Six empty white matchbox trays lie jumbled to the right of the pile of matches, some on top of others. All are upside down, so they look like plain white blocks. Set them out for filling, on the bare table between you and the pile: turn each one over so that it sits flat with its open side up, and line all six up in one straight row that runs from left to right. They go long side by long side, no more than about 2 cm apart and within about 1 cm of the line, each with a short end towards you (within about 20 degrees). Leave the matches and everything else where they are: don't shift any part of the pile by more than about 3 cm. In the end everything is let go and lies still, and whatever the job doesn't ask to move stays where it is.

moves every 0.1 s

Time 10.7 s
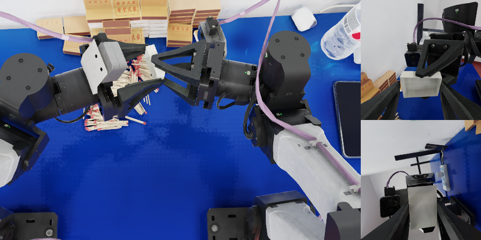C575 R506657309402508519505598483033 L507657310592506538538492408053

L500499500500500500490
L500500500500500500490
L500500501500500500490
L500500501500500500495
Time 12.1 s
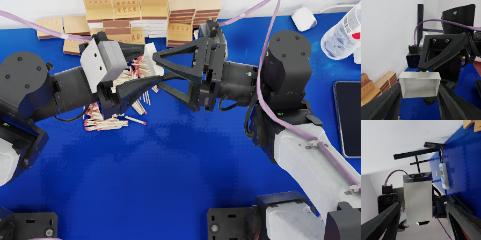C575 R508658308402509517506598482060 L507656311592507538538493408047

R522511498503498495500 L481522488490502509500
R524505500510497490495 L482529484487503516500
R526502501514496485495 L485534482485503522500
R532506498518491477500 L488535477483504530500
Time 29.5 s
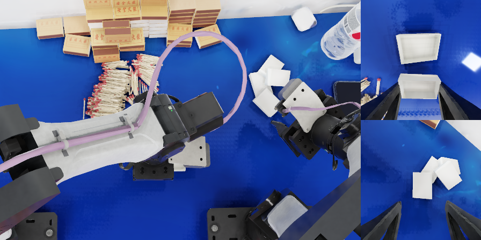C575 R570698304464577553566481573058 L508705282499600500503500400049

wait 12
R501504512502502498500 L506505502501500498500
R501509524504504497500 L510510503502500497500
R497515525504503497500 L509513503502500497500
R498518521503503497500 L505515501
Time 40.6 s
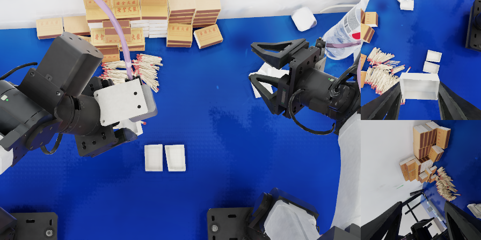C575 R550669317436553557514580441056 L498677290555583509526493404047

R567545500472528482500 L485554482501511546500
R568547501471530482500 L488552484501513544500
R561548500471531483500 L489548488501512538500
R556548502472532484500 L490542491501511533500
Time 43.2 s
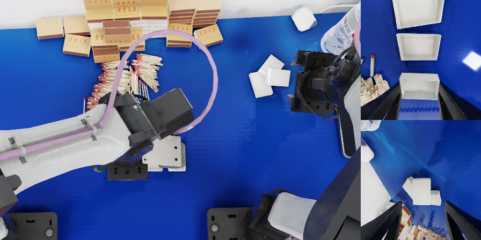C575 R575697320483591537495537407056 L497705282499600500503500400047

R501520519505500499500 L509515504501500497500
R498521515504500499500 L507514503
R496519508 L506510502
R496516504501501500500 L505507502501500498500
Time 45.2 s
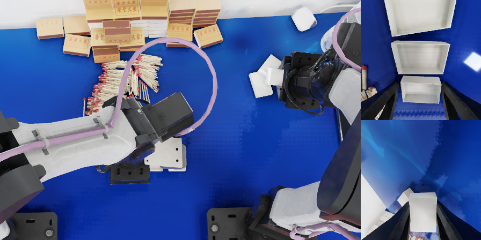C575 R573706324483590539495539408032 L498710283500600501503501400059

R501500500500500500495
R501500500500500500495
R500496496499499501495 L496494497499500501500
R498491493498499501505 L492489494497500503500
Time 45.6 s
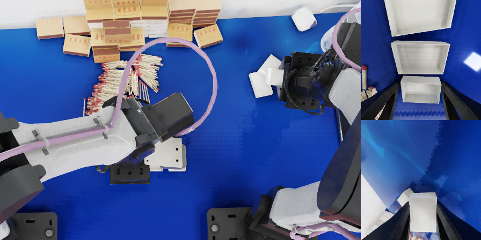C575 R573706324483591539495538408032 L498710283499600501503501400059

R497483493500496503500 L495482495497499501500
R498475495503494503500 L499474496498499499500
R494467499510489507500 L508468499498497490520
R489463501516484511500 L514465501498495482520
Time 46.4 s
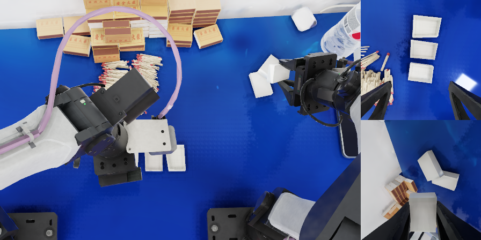C575 R565688321455572553506561421032 L498694284531595499516493402079

R432448490528473523500 L510445516498495454500
R430450491527474522500 L510443519500497453500
R426451493527473521500 L509441524502499452500
R428450496527474520500 L508438527505500451500
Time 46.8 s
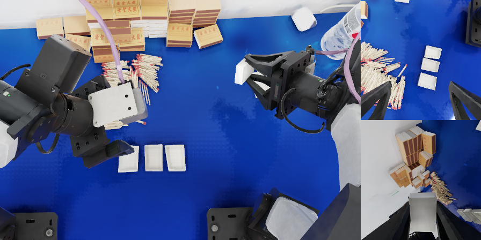C575 R545677318430549552510579440032 L496681293567574505525484405079

R428448496527473520500 L508434532509501450500
R429445495528472520500 L507430534512502450500
R430446491528470520500 L507432530511503452500
R432446487529468520500 L505436526508503454500
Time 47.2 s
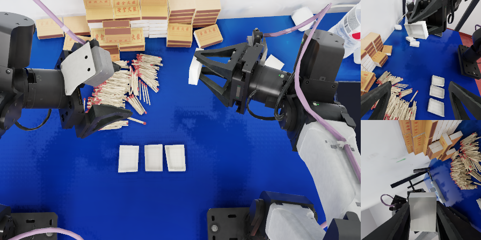C575 R521666315410524536509592461032 L496668304591538514524478405079

R444453487526470517500 L507445517509504460500
R456461488524472514500 L508447512513504466500
R472473492517479510500 L509458508515504475500
R481483493511484507500 L508469506514503481500
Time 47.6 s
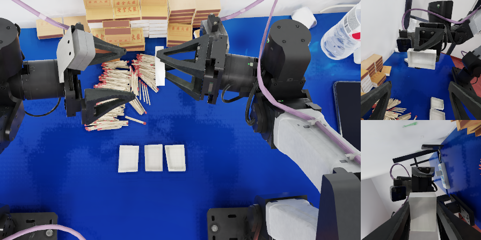C575 R508660312401508515505597476032 L498663309598512516518473406079

R490486495508490505500 L505475502513503487500
R494485496508494503500 L503475499512503491500
R497485497508496502500 L501473498512502494500
R497488497507496502500 L501480498509502496500
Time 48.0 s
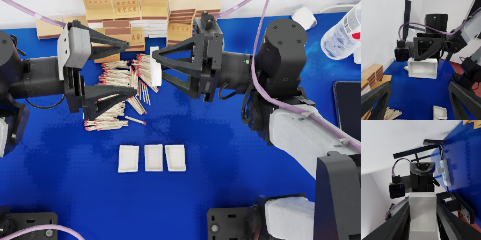C575 R507660312401506511503597477032 L499660310599503516516477404079

R497488497506496502500 L501487497506502498500
R497489497506496502500 L500489497505502498500
R498492498504497501500 L500492498504501499500
R499494499503498500500 L500493499504501499500
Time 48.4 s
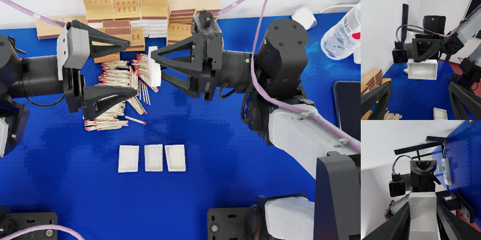C575 R506657311400504508502598482032 L499658309599501514514480403079

R499497500 L500495500
L500497500
L500498501
hold
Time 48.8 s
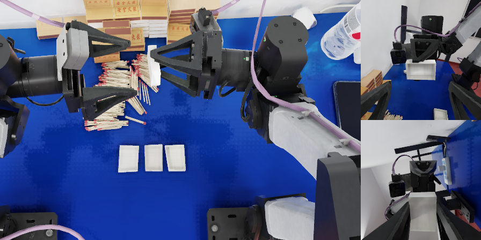C575 R506657311400504508503598482032 L499657309599501514513481403079

hold
hold
hold
hold
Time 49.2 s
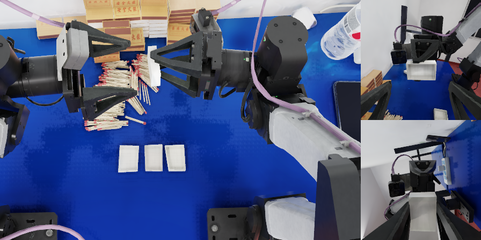C575 R506657311400504508503598483032 L499657309599501514513481403079

hold
hold
L508500503497500501495
L516501504495501502495
L520500503496501502491
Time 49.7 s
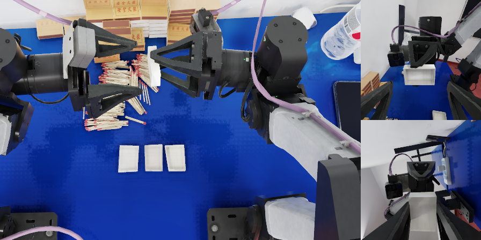C575 R506657311400504508503598483032 L502655308599501511510481402073

L519502504497499501493
L514504504498498501500
L512505504498498501500
L507506505498498501500
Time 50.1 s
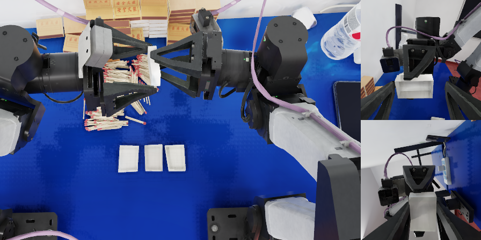C575 R506657311400504508503598483032 L507654308600501509509481402068

L504507505497498501500
L501507505497498501500
L501507504498498501500
L501506503498499501495
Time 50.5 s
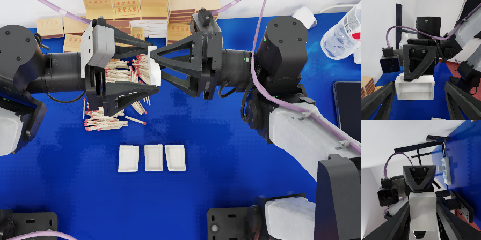C575 R506657311400504508503598483032 L507655308600501509510480402067

L501506503498499501495
L501505503498499501490
L501503502499499501490
L501502501499499500490
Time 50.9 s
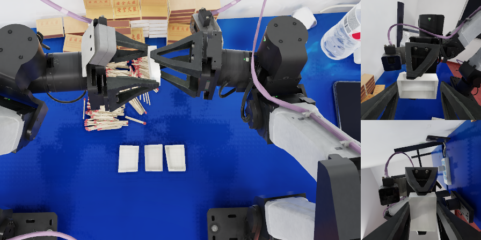C575 R506657311400504508503598483032 L507656309599502511511479403054

L500501500500500500490
L500501499500501500490
L500500498500501500490
L500500498500501500495
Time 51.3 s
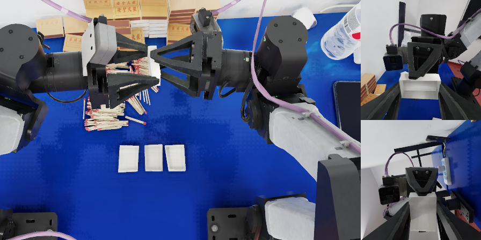C575 R506657311400504508503598483032 L508656310599502512512478403049

L500501498500501500495
R500500499500500500528 L500500499500501500495
R500500499500500500528 L500500498500501500505
R500500499500500500517
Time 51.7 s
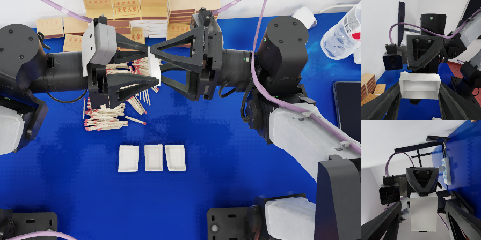C575 R506657311400504508503598483058 L508656309599502511512478403049

hold
hold
hold
R506505498498499500500 L494504497499501501500
R511509496496498500500 L488508495497502502500
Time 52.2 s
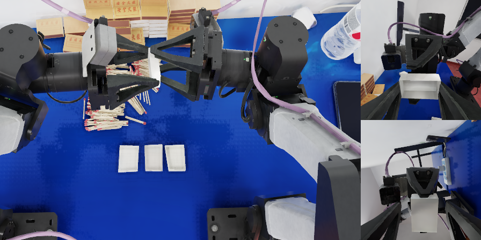C575 R506657311400504508503598483059 L507657309599502510510478403049

R518511496497500498500 L483515494496501506500
R523512497499502496500 L479519493496499510500
R527511497499506489500 L477520489498498519500
R529513496497508483500 L477521485500498527500
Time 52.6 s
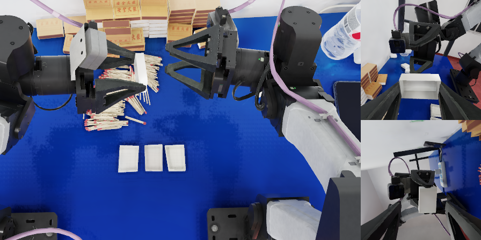C575 R512657313401509513507599486059 L502659308599512511513479403049

R539522492488512475500 L473528476495499538500
R552530489480516467500 L466541465489499549500
R565535496480520461500 L461552459487498556500
R574536501481522457500 L458555454488498561500
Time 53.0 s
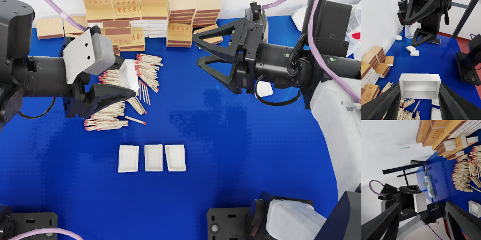C575 R527660319412535531529593477059 L497664305590542514523483404049

R575540501481520456500 L459555452492501562500
R567545499480516458500 L460555455495503559500
R564547501480514459500 L462556464498504554500
R565545505481514459500 L466553472501504551500
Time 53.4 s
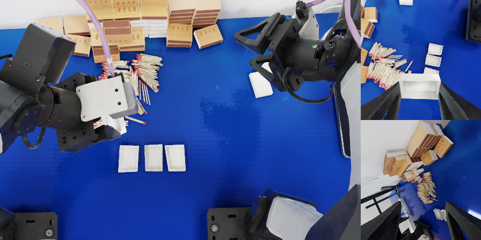C575 R547670323442571539559570459059 L491678291556583506522492403049

R563545506482514459500 L473550479503507547500
R561544506482513459500 L477549484503508545500
R553545506482511460500 L481545489503507539500
R545543507482509461500 L486538493503506533500
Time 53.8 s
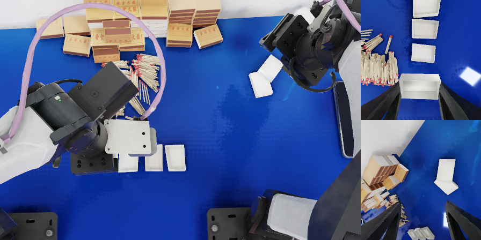C575 R562683326479593530576535445059 L488694283517599500507498400049

R532540504483507466500 L491526499503504523500
R524536501485506471500 L495518502503502515500
R513528499488504480500 L495515502502500509500
R506522497490502487500 L494516500501499506500
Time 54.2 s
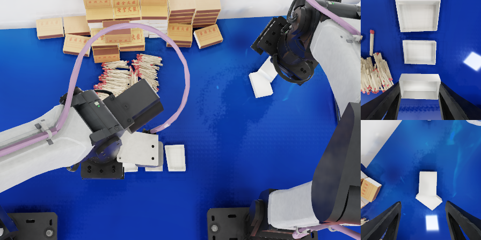C575 R566693328504598518581508442059 L488701282503600500501500400049

R505513497493503492500 L493512499500498504500
R505508496495503495500 L491508498500497504500
R505505496496503497500 L490505497500497504500
R504505495495503498500 L490504497499498504500
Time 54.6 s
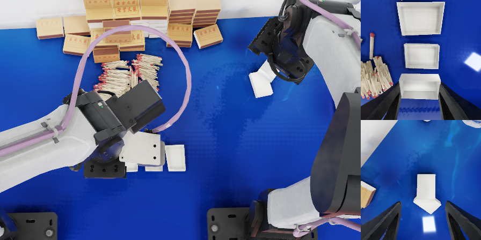C575 R567694329508598517581503441059 L489703283503600501501501400049

R503505495495502499500 L490504496499498504500
R502506494495502499500 L489504496499498505500
R502506493496502500500 L490504496499498504500
R501504493496501500500 L492502497499498503500
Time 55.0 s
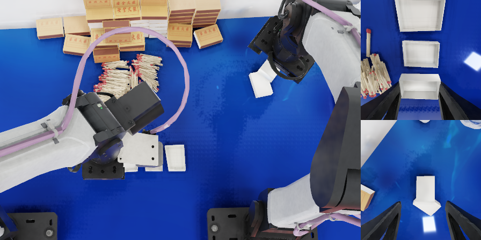C575 R567695329509598515580502440059 L488704282501600501502501400049

R501502494 L494501497
R501502495 L497500498
R500501497
hold
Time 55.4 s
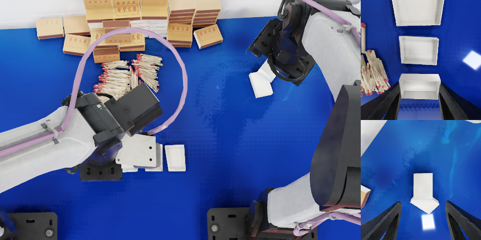C575 R567696327509599513580500440059 L487704282500600500503500400049

hold
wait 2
R503508507 L503506503501501499500
R505516513501500501500 L506512506502501497500
R505522514 L505515505502501498500
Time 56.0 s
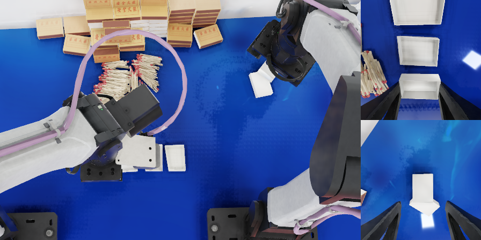C575 R567699328509599510580499440059 L486706281499600500503500400049

R505522513503500501500 L504514504502501498500
R504516510504499501500 L504510504502501498500
R502515504 L503507504
R500514500501499501500 L503504503
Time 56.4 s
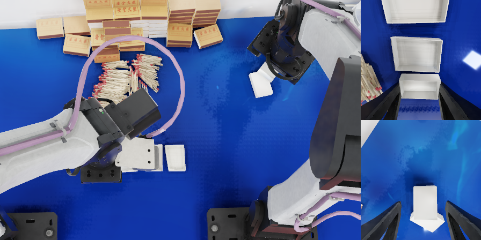C575 R569704330509599512579500439059 L486709281499600500503500400049

R499513498 L503502503
R499511498 L503501503
R499509497499498501500 L503501503
R499507498 L503501502
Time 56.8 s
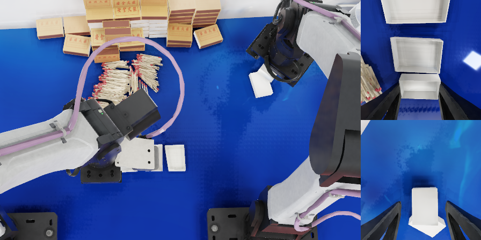C575 R569706330509599512579500439059 L486709281500600500503500400049

R499506498 L503501502
R499505498500498501495 L503500502500501499514
R499503499500499501495 L502500502500501500514
R499503499500498501490 L502500501500501500509
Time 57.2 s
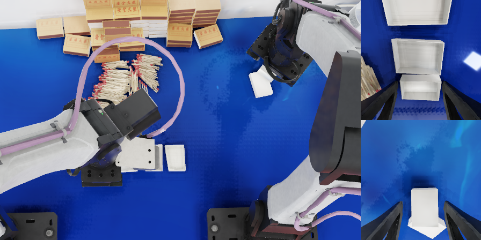C575 R569706330509599511579500439053 L487710282500600500503500400061

R499503498500499501490
R499503498500499501490 L502499501
R499502498500499501490 L501499501
R499501500500500501490 L501499501
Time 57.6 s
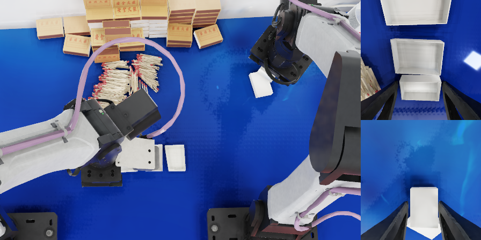C575 R568707329508599511580500440038 L487710282500600500503500400061

R500500500500500500490 L501499501
R500500500500500500490 L502499501
R500500500500500500490 L502499501
R500500500500500500495
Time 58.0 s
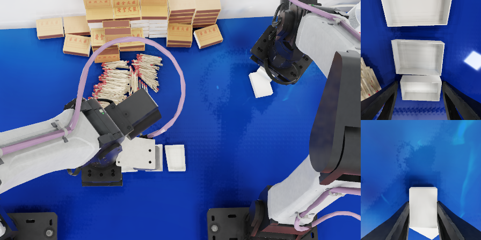C575 R568707329508599511580500440034 L487710282500600501502501400061

R500500500500500500495
R499495498499500501495 L496494497499500502500
R499490497498500501505 L492489494497500503500
R497482500500499505500 L495481494497499500500
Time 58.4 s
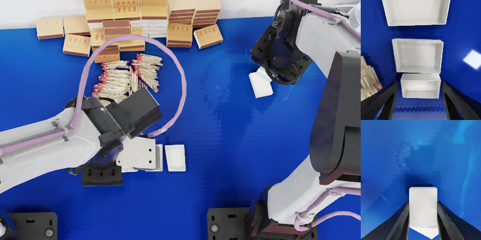C575 R568707329507599510580500440034 L486708282499600499502500400061

R495474503502498508500 L499475495498498497500
R488465507509498516500 L505470497498496487518
R481458509515498524500 L509469497497493479518
R468448504519498533500 L510462500497490468509
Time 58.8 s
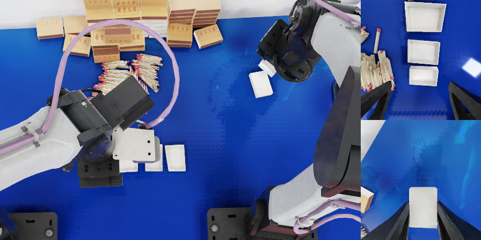C575 R567699330492598518578517440034 L488699283512599502508501400079

R456443497521497541500 L511458500496489461500
R441442487520495544500 L513453506497490456500
R433441483520494546500 L518449512499492452500
R427442481518492545500 L521446519501494450500
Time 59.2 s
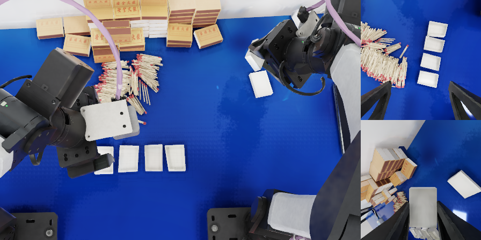C575 R553684326456582535565557450034 L489685289550586509525495403079

R425442481517492545500 L522444524503495448500
R424440484517490544500 L523439529507497447500
R423438486518487543500 L522435533510498447500
R423437482516484543500 L521436530508498448500
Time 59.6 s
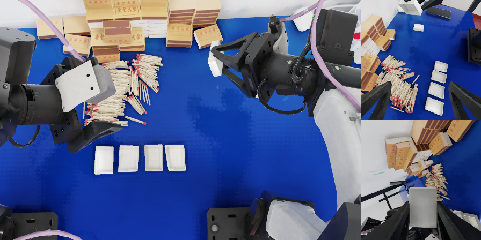C575 R531671319425553539540584464034 L492671300582554521533487406079

R424437478515481542500 L520438526507499450500
R435441477515479538500 L519443518509502454500
R445443480517479533500 L518445514513503459500
R463458488513484524500 L516459509514503468500
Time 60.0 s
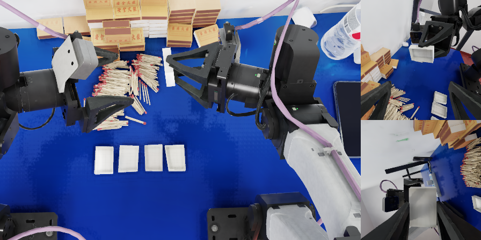C575 R511662311406521527514596475034 L496663307594521526531477408079

R474473491509487516500 L514473504512503476500
R485481494507491510500 L510478499511503483500
R492483496507495506500 L507478495510503488500
R495483496507496504500 L503473495512502491500
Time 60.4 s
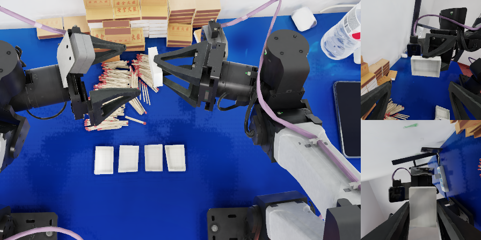C575 R507660310403511521506597478034 L499660310596506527527477407079

R496486496506497503500 L501480494509502494500
R496489496505497502500 L501489493505502497500
R496490496504497502500 L501494492503502498500
R497492496504498502500 L501496493502502498500
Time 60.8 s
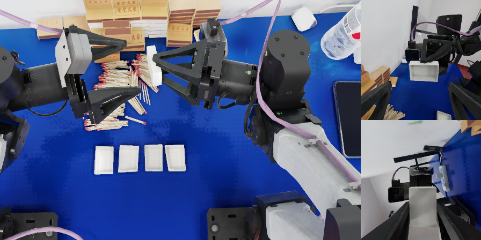C575 R507658310402509520505598481034 L499658309596502526526480406079

R498494497503498501500 L500496495
R499497498 L500496498
R500498499 L500498499
hold
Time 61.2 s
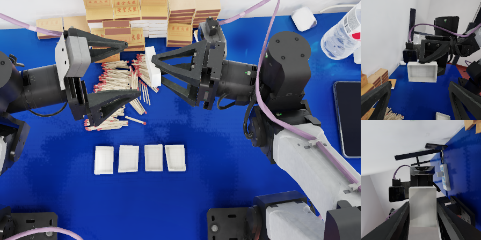C575 R506657309402508519504598483034 L499656308597500525525481405079

hold
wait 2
L506499501498502499495
R500500500 L512498502496504498495
L517498504497503499490
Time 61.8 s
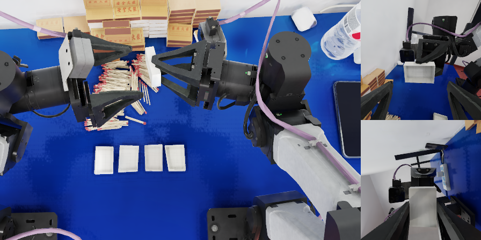C575 R506656309402507518504599483034 L501657307598500522521479405073

L519498508498501500492
L517495509501499500495
L513498510500498500500
L508501510
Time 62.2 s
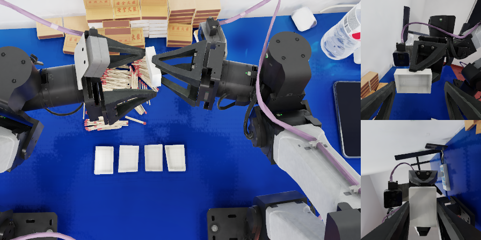C575 R506657309402508519505599483034 L506656307598500519519479404067

L505500508
L503499508
L502498508
L502498508500499500495
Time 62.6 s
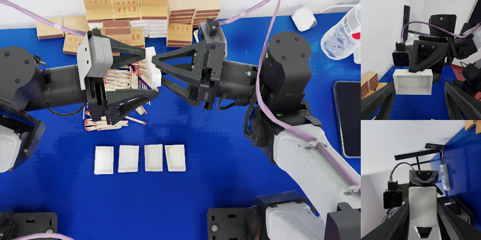C575 R506657309402508519505598483034 L507656307598500519519478404066

L502498508500499500495
L502499507500499500490
L501501504500499500490
L500502502499499500490
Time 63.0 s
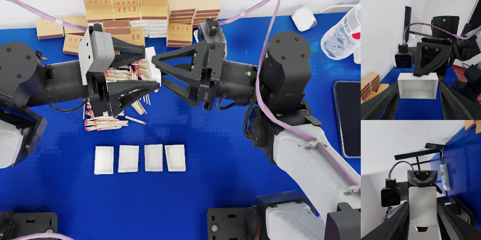C575 R506657309402508519505598483034 L507656309598500520520478404053

L500501501500500500490
L500499500500500500490
L500499499500501500490
L500499499500501500495
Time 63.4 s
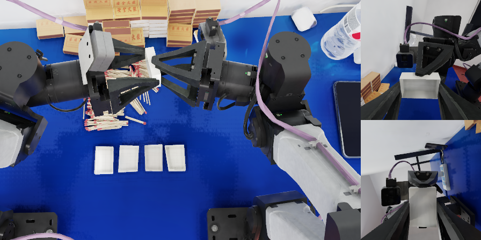C575 R506657309402508518505598483034 L507656309598500521520478405048

L500499499500501500495
R500500501500500500528 L500499499500500500495
R500500501500500500528 L500499499500500500505
R500500501500500500517
